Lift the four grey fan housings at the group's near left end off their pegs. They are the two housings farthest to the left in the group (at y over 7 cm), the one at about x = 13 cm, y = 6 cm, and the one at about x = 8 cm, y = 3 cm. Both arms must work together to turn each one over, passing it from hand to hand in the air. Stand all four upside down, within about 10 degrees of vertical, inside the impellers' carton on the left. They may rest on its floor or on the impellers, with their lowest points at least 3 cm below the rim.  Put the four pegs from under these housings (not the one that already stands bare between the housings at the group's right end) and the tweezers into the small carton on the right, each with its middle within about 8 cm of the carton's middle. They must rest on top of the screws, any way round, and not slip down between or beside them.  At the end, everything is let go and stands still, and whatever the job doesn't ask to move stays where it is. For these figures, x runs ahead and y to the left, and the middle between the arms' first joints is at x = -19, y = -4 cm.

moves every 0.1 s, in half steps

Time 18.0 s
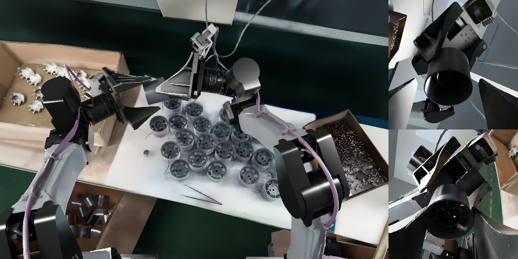C566 R480638333401487508491592538055 L477640330582511556485410541079

L498504504
L500502504
hold
hold
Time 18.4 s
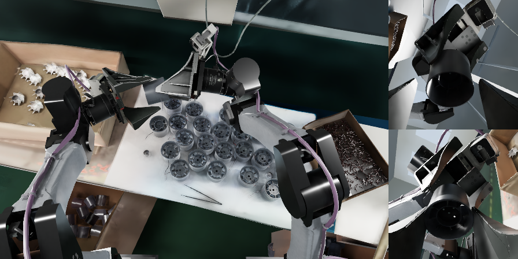C566 R480638333401487508491592538055 L477641330582512556484410542079

hold
hold
hold
L500496500502502500460
L500496500502502500460
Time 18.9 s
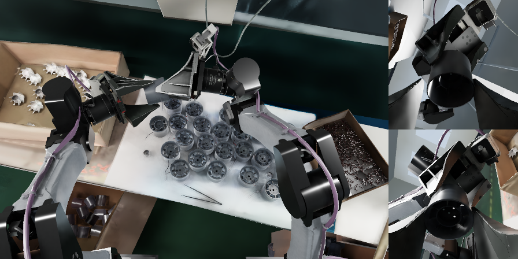C566 R480638333401487508491592538055 L477641331582512556484411542057

L500496500502502500475
L500500498500502500484
L500498498500502500484
L500498498502502500484
